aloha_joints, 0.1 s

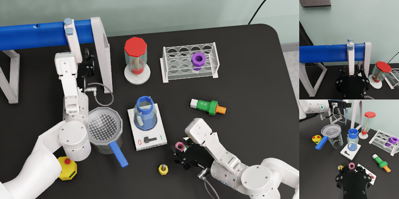R joints 32 64 -61 -116 62 25 -8, 429 -126 95, 59 53 -61, 66 -75 -1, 23. L joints -62 27 87 -77 -74 -7 51, 675 117 184, 98 0 -20, -1 -100 -1, 45. Camera 179 -19 1007, 39 -4 -92, -11 -99 0
[-1.085, 0.473, 1.522, -1.337, -1.289, -0.124, 0.885, 0.63, 0.564, 1.121, -1.071, -2.030, 1.086, 0.440, -0.136, 0.33]

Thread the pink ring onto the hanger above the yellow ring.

[-1.087, 0.473, 1.522, -1.336, -1.290, -0.124, 0.885, 0.62, 0.576, 1.231, -1.102, -2.128, 0.989, 0.416, 0.063, 0.17]
